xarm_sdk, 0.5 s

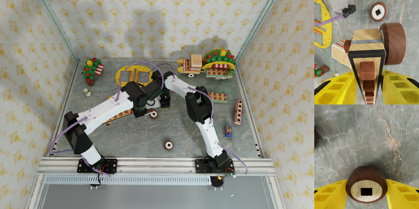R 378 -49 17, -1 0 -100, 100 7 -1, 51. L 243 86 195, 33 10 -94, -88 -32 -34, 31. Camera -165 3 954, 49 -1 -87, 0 -100 1
right.set_servo_cartesian([378.1, -49.1, 16.7, -179.5, 0.1, 94.2])
right.set_gripper_position(464)
left.set_servo_cartesian([242.6, 86.4, 195.0, -159.9, -0.7, -70.6])
left.set_gripper_position(284)

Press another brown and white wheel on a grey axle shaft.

right.set_servo_cartesian([377.8, -48.7, 56.7, -181.0, -2.6, 96.3])
right.set_gripper_position(83)
left.set_servo_cartesian([235.9, 97.5, 201.8, -146.7, 17.8, -85.5])
left.set_gripper_position(0)
